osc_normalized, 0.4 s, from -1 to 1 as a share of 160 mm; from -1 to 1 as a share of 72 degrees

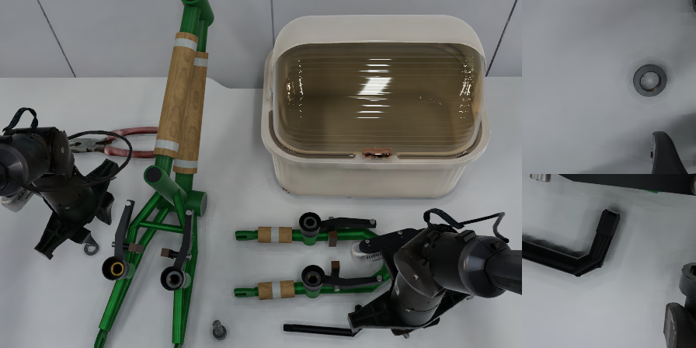R 250 -156 49, 0 0 -100, 28 -96 0, 12. L 391 304 65, 3 -1 -100, 88 -47 3, 34. Camera -13 -8 852, 54 6 -84, 3 -100 -5

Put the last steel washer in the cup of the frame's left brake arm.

[0.000, 0.000, 0.000, 0.000, 0.000, 0.000, 1.00, -0.006, -0.001, -0.004, 0.000, -0.003, 0.003, 0.30]
